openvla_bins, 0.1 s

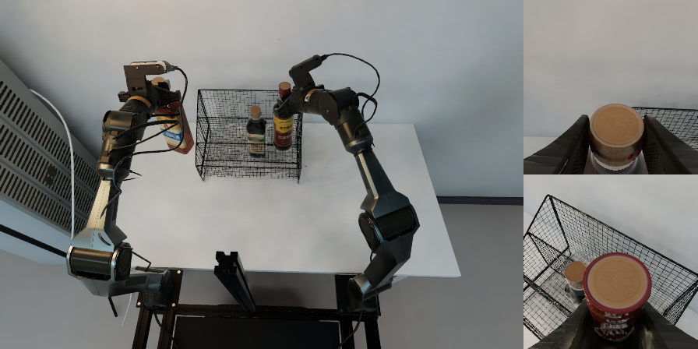R 65 -204 811, -43 -26 87, 83 -50 26, 28. L -263 -229 770, 4 -60 80, 100 0 -5, 35. Camera 982, -2 -48 -87

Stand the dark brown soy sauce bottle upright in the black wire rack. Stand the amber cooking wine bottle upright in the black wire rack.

129 125 138 124 130 127 34 133 129 128 126 126 126 48
